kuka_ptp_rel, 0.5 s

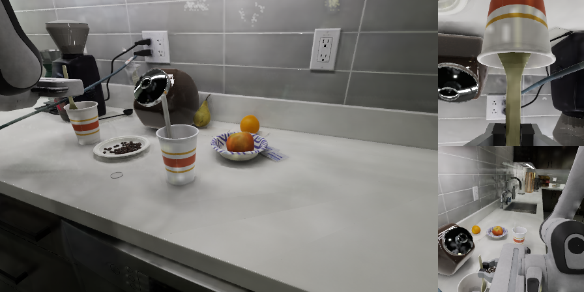R joints 7 14 33 -144 -146 111 25, 485 299 183, 99 14 -9, -14 99 0, 12. Camera 52 -349 296, 83 38 -41, 42 -91 0

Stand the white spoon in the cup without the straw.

PTP_REL {A1 0.24, A2 3.14, A3 -0.46, A4 0.44, A5 -1.56, A6 -2.78, A7 0.32}
GRIP(9.9)
